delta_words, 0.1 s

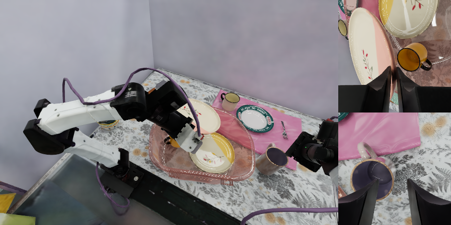R 488 566 253, 41 76 50, 74 4 -67, 44. L 58 470 318, 66 75 9, -56 56 -61, 7. Camera 726, 0 77 64, 100 -1 0

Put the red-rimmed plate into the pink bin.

R right 0 open 1 L right 36 up 25 near 17 tipaway 1 cw 14 tipright 9 close 7
